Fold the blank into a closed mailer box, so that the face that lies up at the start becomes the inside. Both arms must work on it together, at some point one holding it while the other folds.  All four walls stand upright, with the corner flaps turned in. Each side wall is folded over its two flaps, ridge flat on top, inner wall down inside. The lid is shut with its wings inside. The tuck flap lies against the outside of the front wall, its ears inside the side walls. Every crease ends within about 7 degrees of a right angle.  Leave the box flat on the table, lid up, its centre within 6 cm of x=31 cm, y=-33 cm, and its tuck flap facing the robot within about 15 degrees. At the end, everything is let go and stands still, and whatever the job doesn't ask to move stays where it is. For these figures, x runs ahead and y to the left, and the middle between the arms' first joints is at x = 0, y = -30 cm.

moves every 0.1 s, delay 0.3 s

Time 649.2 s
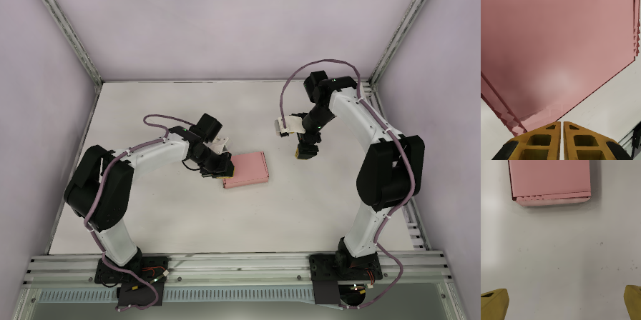C560 R545684365466594498489498599089 L498699338557582495580443482000

R496506492496498502500 L494487506510526507500
R497506493497498501500 L493488504509526508500
R498506494 L493489503509526508500
R499505496 L494489503509526508500
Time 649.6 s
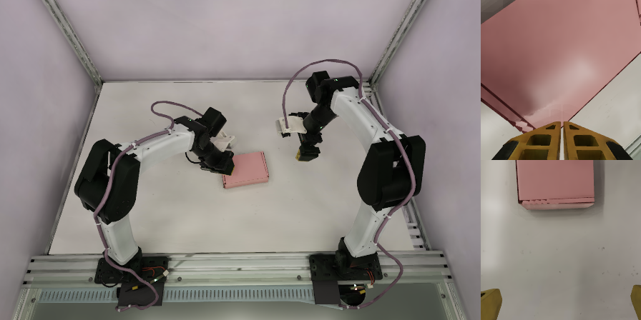C560 R544684364463593497487498599092 L496699340548587490578452460000

R500503499 L494490503509527508500
L495490502509527508500
L497490501509527509500
L497491501509527509500
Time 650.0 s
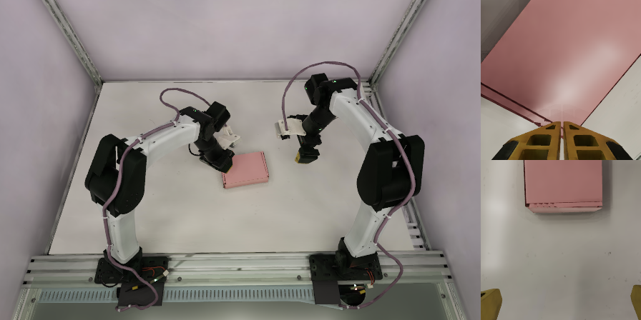C560 R543685362463593495485500599092 L492699342537592487571463441000

L497491502509527509500
L496492503508527509500
L496493504508527509500
L496493504509526509500
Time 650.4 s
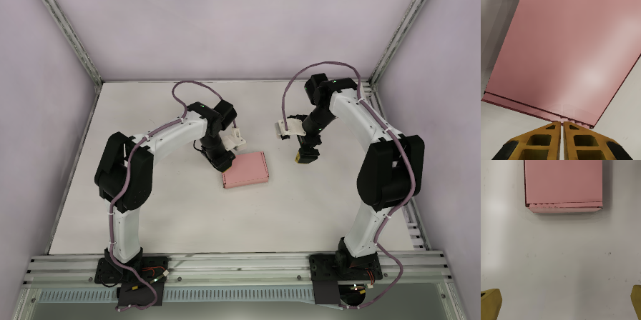C560 R543685362463593495485500599092 L488700343524596487557475421000

L496493503509526509500
L497492504509526509500
L499494504506519506500
L501496503504512502500
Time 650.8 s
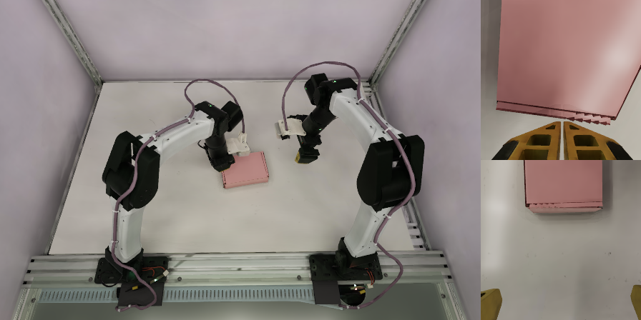C560 R543685362463593494485500599092 L485702345510599490537487408000

L502498502502506500500
L503497501502503498500
L504496500
L505496500
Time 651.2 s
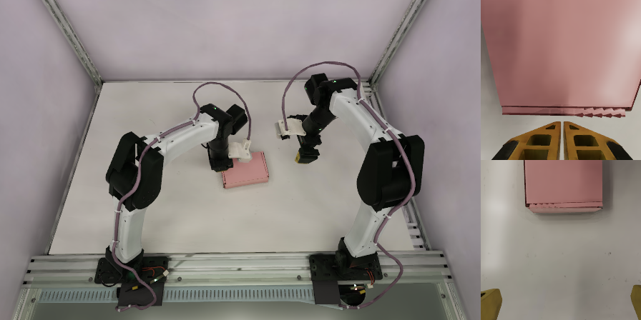C560 R543685362463593494485500599092 L482703346501600493519493402000

L505496499
L505496499
L505496499
L505495499
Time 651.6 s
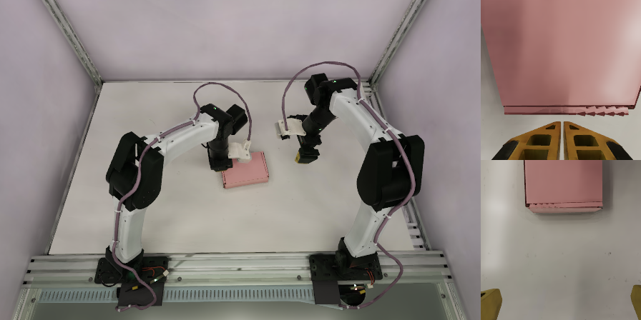C560 R543685362463593494485500599092 L482703346500600494518494402000

L505495500
L504494500
L503494500
L502494499
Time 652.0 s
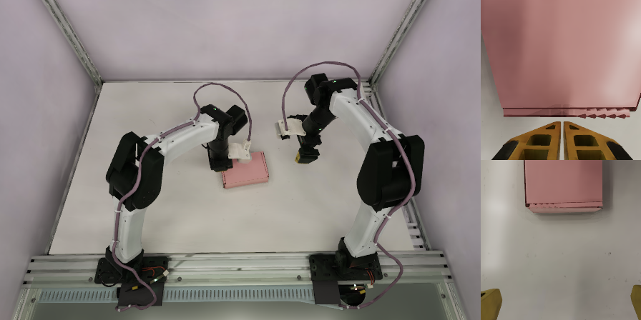C560 R543685362463593494485500599092 L482703346500600494518494402000

L502495499
L502495499
L501495500
L501496500
L501497500
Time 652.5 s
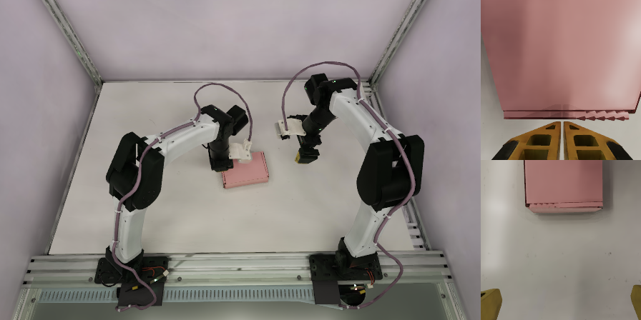C560 R543685362463593494485500599092 L483703346501600495518494402000

hold
hold
hold
L496491498502496494500
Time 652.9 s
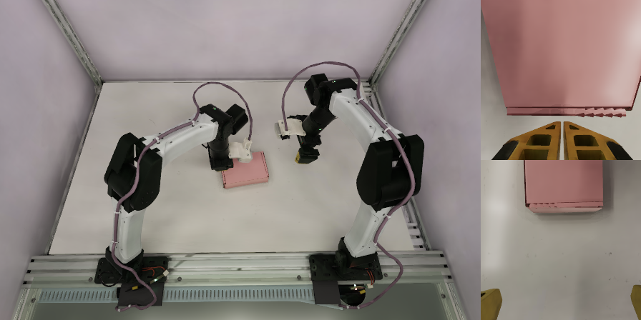C560 R543685362463593494485500599092 L483702346502600495518495402000

L492481496505493487500
L487480488507489482500
L486482487509487478500
L487491486509486477540
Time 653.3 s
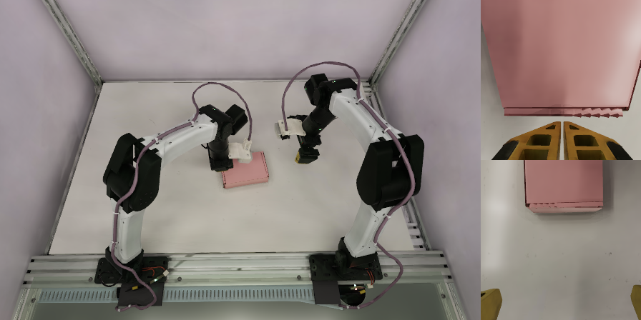C560 R543685362463593494485500599092 L482701344505600495518495402000

L490498486509486476540
L493499488510486475540
L494497490511485474540
L496494494512486475540
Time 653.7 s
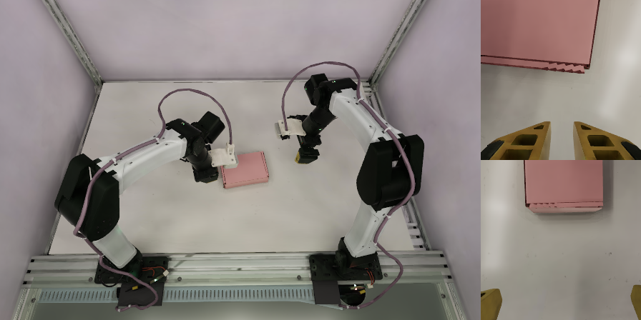C560 R543685362463593494485500599092 L476697333524597504528497404039

L499492497511487477528
L501492501509489480511
L503493506507492485500
L502494507505493488500
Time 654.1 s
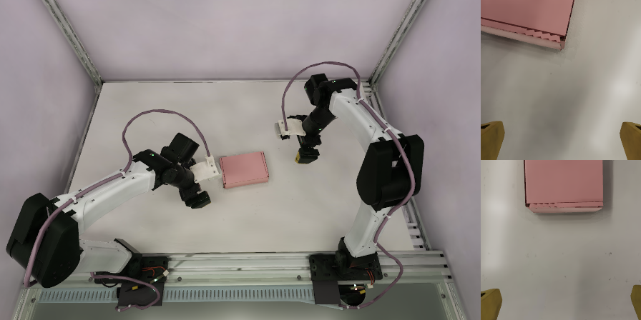C560 R543685362463593494485500599092 L472698326541590514538497408085

L501495506505494489500
L499495504505494490500
L499495503505494490500
L500494504505494491500
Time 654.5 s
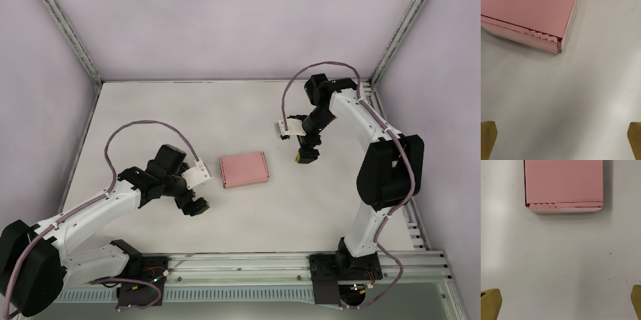C560 R543685362463593494485500599092 L472698323552583523545497411092

L499495504504494491500
L499496504504494491500
L500496507503495493500
L502496508503497495500
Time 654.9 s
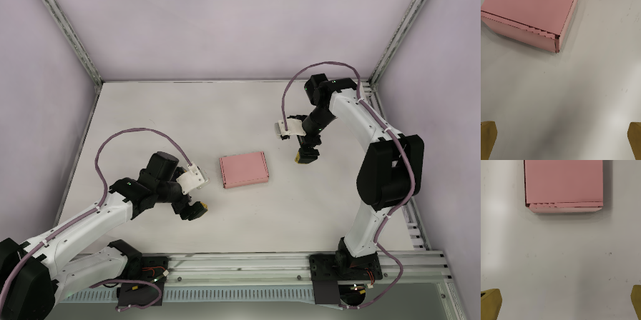C560 R543685362463593494485500599092 L471697321556578527548496412092

L503495511502497496500
L502496510502498497500
L502496510502498497500
L502496510502498497500
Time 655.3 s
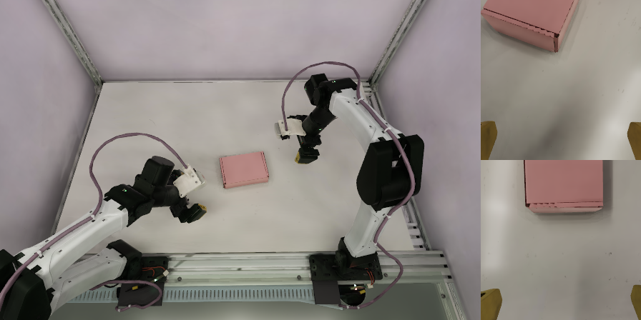C560 R543685362463593494485500599092 L470697320558576529549495413092

L502497509502498498500
L502499506
L501500503
hold
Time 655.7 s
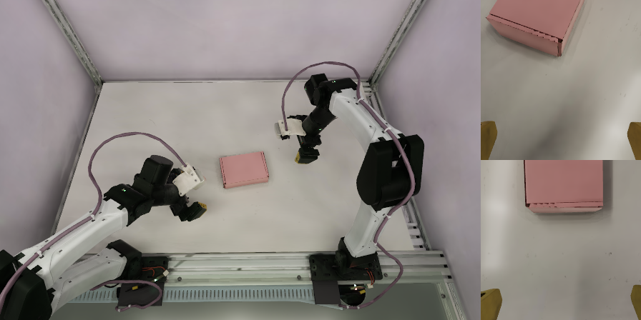C560 R543685362463593494485500599092 L471696322559574531550496414092

hold
hold
hold
hold
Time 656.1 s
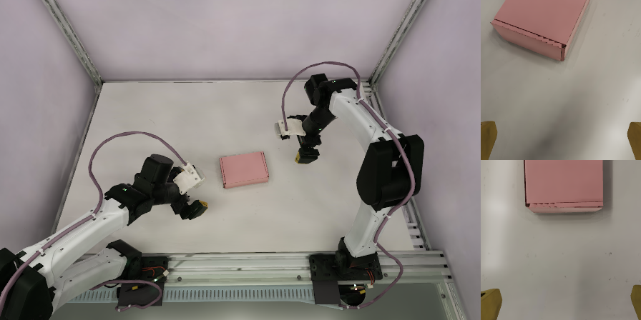C560 R543685362463593494485500599092 L471696323560574532551496414092

hold
hold
hold
hold
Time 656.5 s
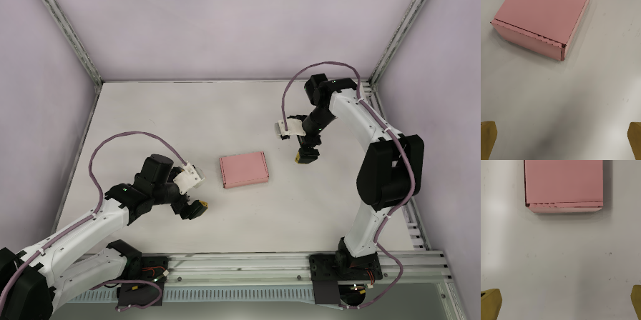C560 R543685362463593494485500599092 L471696323560574532551496414092

hold
hold
hold
hold
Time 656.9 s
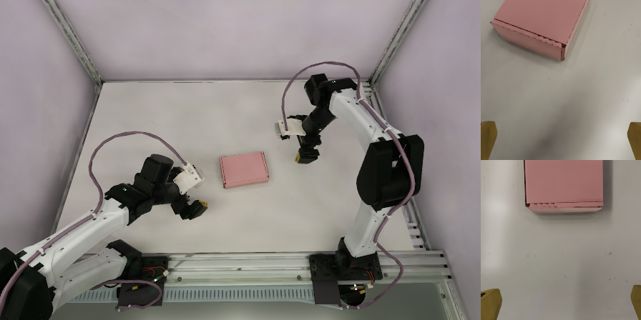C560 R543685362463593494485500599092 L471696323560574532551496414092

done
